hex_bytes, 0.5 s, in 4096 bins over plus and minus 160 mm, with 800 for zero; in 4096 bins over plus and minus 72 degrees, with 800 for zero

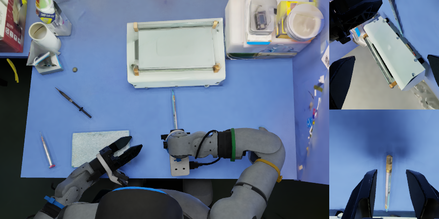R 16 814 56, -2 99 16, -100 -1 -9, 35. L -107 785 41, 79 21 58, -46 83 33, 82. Camera 852, -2 98 17, 100 2 0

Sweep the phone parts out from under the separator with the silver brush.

7EF7FF85980782D7FDA43800800800800800800000
